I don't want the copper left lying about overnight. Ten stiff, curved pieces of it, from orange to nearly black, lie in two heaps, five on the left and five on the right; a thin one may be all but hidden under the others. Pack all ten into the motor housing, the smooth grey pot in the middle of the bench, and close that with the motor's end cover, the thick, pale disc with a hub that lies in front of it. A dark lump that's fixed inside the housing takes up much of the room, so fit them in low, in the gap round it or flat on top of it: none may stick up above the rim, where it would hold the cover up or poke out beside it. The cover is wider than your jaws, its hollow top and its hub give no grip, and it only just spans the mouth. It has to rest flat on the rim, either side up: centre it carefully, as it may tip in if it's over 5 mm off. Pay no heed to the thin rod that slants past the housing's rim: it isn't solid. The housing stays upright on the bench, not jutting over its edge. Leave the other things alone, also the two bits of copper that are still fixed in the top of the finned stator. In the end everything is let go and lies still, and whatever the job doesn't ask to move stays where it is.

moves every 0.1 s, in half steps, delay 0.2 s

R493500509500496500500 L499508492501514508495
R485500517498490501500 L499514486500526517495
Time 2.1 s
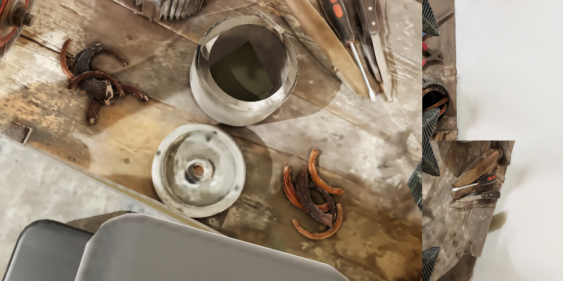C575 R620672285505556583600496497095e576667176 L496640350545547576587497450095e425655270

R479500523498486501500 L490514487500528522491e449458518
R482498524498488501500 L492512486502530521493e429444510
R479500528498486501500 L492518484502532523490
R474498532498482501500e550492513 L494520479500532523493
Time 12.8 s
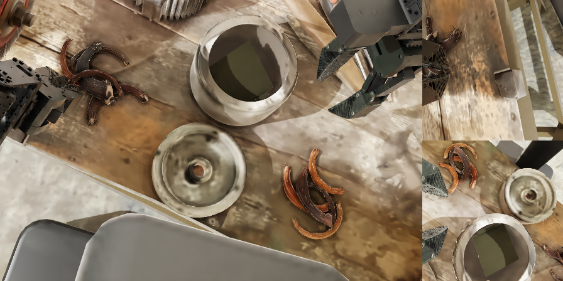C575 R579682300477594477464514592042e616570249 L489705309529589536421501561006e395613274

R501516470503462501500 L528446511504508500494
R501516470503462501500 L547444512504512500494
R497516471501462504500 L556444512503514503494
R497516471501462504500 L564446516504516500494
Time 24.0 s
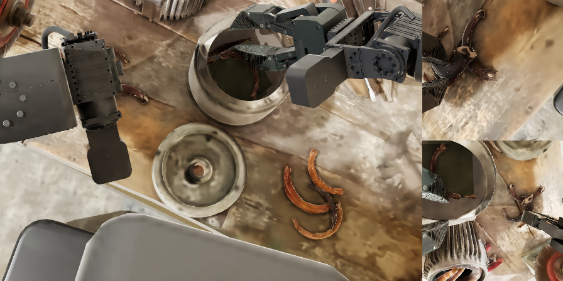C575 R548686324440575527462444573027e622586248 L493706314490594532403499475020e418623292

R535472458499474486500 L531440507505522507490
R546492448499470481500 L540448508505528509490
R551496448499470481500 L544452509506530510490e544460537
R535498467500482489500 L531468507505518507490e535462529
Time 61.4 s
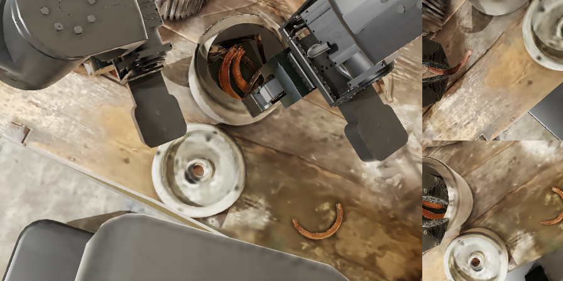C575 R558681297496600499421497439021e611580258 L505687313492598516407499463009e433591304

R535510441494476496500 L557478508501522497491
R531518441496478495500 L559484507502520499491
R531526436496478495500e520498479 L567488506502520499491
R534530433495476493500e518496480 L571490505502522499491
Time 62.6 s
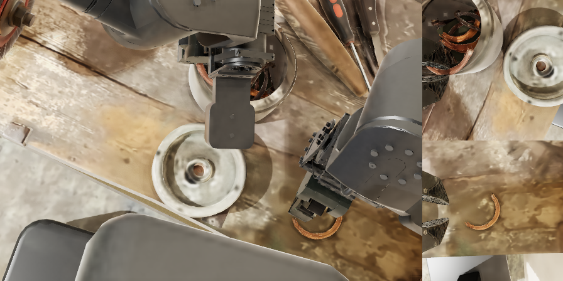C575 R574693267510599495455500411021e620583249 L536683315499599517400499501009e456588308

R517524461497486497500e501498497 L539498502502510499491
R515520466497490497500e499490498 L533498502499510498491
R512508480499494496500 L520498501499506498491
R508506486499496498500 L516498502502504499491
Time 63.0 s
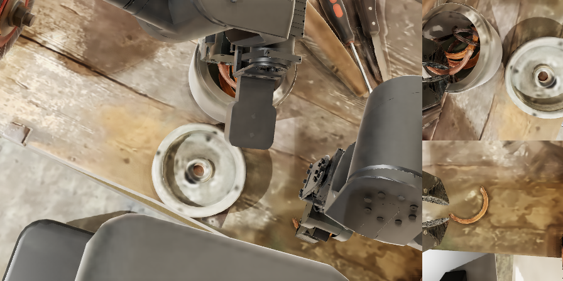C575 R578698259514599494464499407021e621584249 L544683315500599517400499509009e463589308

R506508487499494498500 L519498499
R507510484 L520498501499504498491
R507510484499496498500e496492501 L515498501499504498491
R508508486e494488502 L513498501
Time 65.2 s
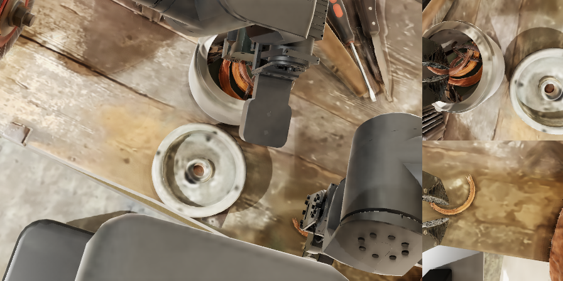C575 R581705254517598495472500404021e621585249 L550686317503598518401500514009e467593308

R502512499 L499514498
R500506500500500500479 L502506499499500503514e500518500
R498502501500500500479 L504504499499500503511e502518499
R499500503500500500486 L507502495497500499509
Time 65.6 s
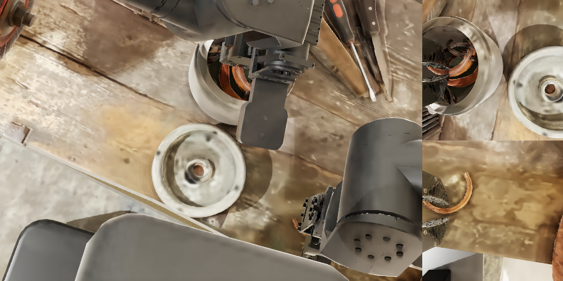C575 R582707253517598495472500404014e621587250 L550688317501598518401499514010e467595308

R499500503500500500493 L506502498
R498486505500500500493 L487478505
R497470508500500500493 L469456508
R496460512 L456456491496490500515
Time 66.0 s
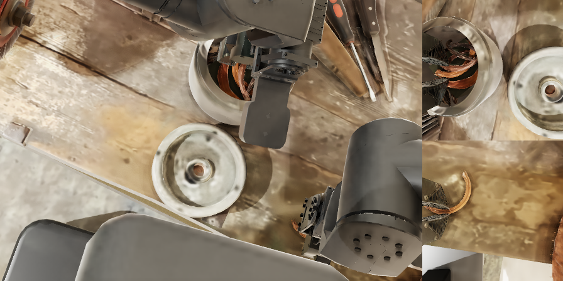C575 R582707253517598494471499404007e621586250 L549688316502599516401499514019e465596308

R496460512 L450470470489480498515
R490462525501500504493 L449486451484474498532
R485462538e487456501 L449494447484470498525
R490472534503498501493e484462504 L466500457487480499517
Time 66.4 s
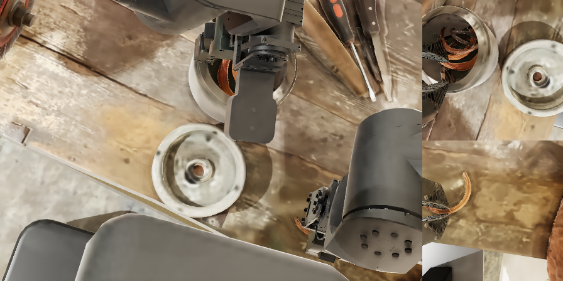C575 R580699255515599493472498404007e620581249 L540681312501599510400501501036e457594308

R490472536503496501493 L466500457487482499526
R486470536499498503493 L459498449484474498522
R490474534 L467500459487480499516
R487474539501498502493 L471508458487480499526
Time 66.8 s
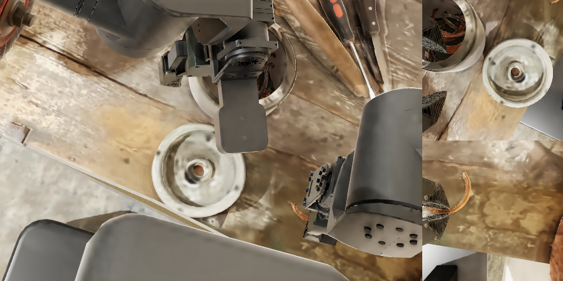C575 R577694261513599493473497404007e618576250 L531681303501600500401501483067e449595308

R482470543500498504493 L465514449484472498521
R478466554501498504493e479464506 L471516453482470492517
R479466551501498504493e475462508 L486514469484470487508
R480468555503496503493 L491514478486468486500
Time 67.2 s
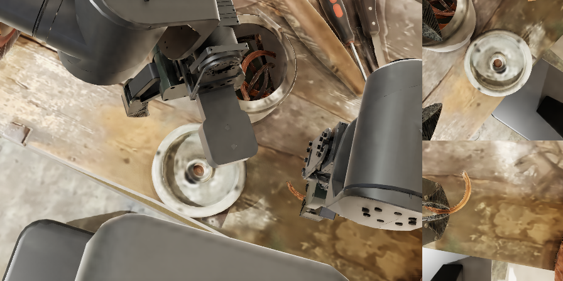C575 R574689268511599492473495404007e615572251 L525683294505599490406501466092e441599307

R479470555501496504493 L493514477485466484500
R473472553 L496516478485466484500
R473472553501498504493 L494516479485468484500
R470480555 L496518478485468484500
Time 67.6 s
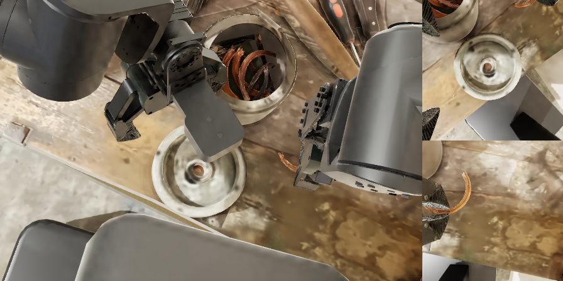C575 R569682279508599492476494403007e610567253 L524686290521596483419507441094e430607303

R468486555501498502493 L496520478485468484500
R465490552 L498522477485468484500
R466494550499498503493 L498522479485466484500
R464498550 L497522480485466484500
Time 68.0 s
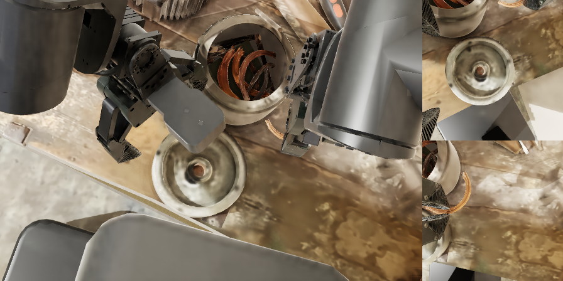C575 R562680290506599492477493403007e604566257 L524690287537591481437509423094e421615297

R464500550e456502526 L496522478485468484500
R475502529 L496514484491482493500
R480502525 L497512486491484493500
R480502527499500503493 L503510490492480490500
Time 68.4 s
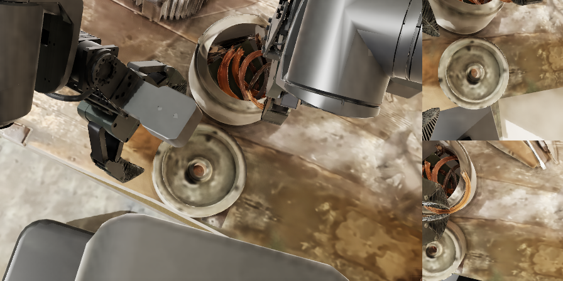C575 R557679298505600492477493403007e598567261 L524693284547586481451507413094e414620291

R477502530 L495516487490480491500
R488502518 L498508490495490493500
R488502513 L496510489493484494500
R488500513 L501512487492480490500
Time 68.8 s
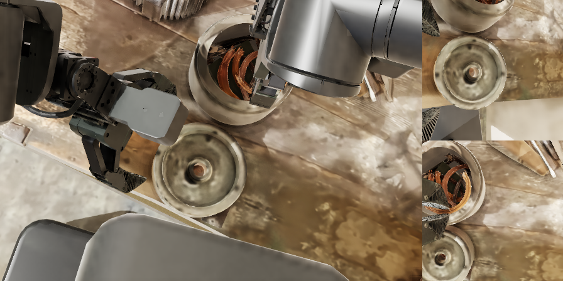C575 R553680303504600491477493403007e594568264 L524695283555582484464506407094e409623286

R486500514e497520510 L497516486490480491500
R490500508e505522507 L496510491494488496500
R489502504 L498508494497492497500
R494500507 L500506494496490495500
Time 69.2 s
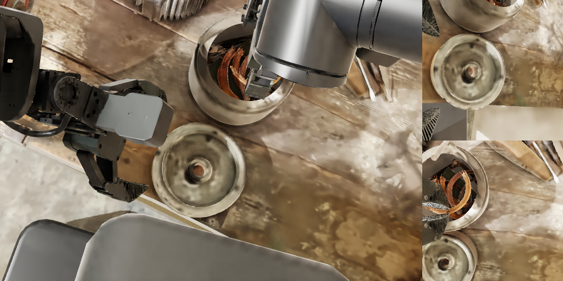C575 R552680305505600492478493403007e592570265 L524697281561578487475503403094e406624282

R493500509 L496508491493488494500
R492500507498498501493 L497508493494490496500
R490500508 L497508493494490496500
R495500508e504518505 L500506496496492495500
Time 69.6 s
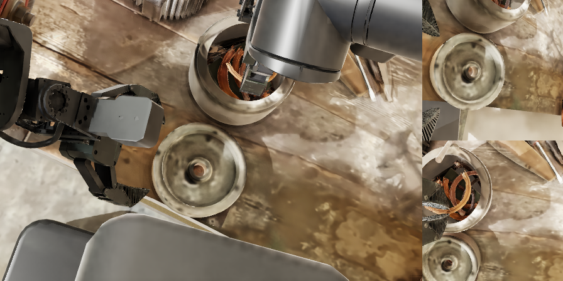C575 R550680307504599491478492403007e592572266 L524698280565575489482501402094e403624279

R497500503e508516503 L497506497
R495502498
hold
hold
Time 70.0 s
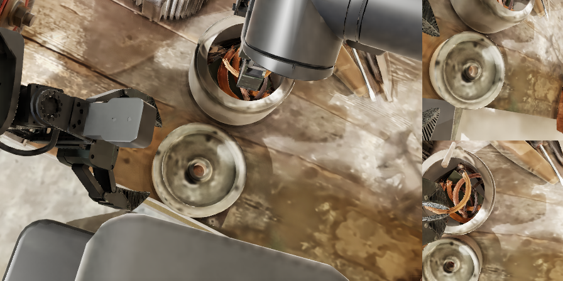C575 R550680307504599491478492403007e592574267 L524699279567574490485500401094e402624278

hold
R500514500
R502528499501502502493
R503534497
R503530497
R499520498
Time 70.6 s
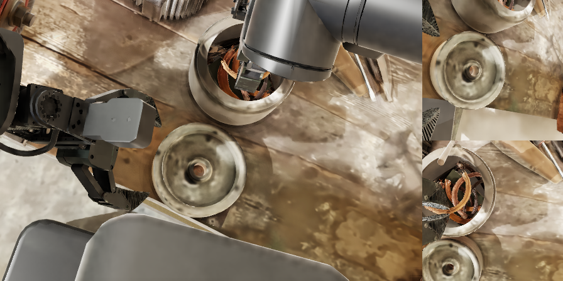C575 R550684307504600491478492403007e592576267 L524699279567574490485500401094e402624278

R500514500
R501506502500498500514e505518502
R501504504500498500511e507518502
R498502501498500501508
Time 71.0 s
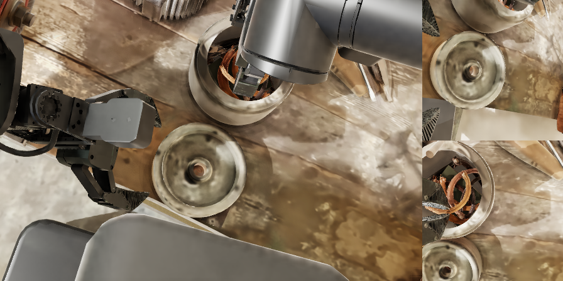C575 R550687308504600491478492403011e593578268 L524699279567574490485500401094e402624278

R501502502
R501478504502506499500
R502454499502512499500
R504458499501522497507
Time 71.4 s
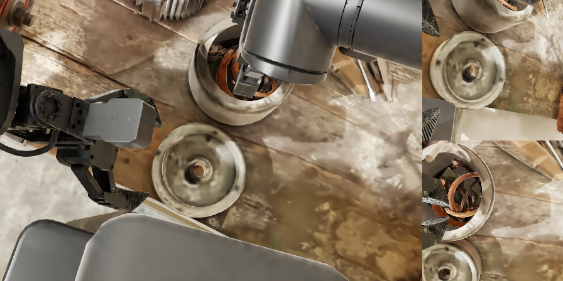C575 R550685307503599490475491404016e593579268 L524699279567574490485500401094e402624278

R506478493499532498507
R503494486497538499512
R503500480497538499509e498504501
R502502478497538499512e497488499
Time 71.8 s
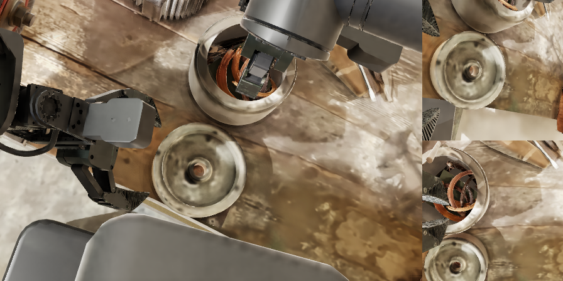C575 R552680306503599489456492410024e594579268 L524699279567574490485500401094e402624278

R511498485500538496509
R511496485500538496512
R512498482499538496509e503468490
R516498485499538496512e504460488
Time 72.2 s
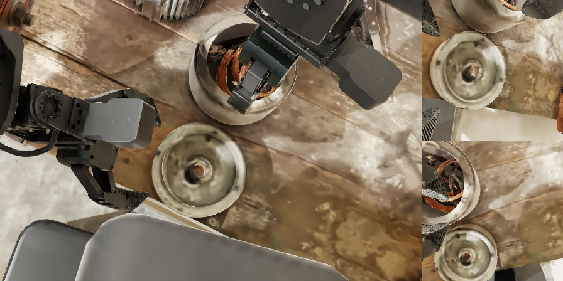C575 R551681299499599486431489429039e594577267 L524699279567574490485500401094e402624278

R522498485500538494509
R518498480500538494512
R519498478498538494509
R517498478498538494512
